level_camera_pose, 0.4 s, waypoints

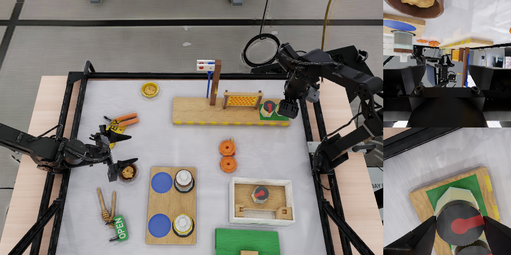R 345 910 523, 1 100 0, -34 0 -94, 43. L -191 897 344, 90 31 31, -34 6 94, 80. Camera 1000, 1 90 43, 100 -1 0
R586728381501600500466500406043 L452724336590531531466506594080

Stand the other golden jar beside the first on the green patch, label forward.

R586730381500600499466500406033
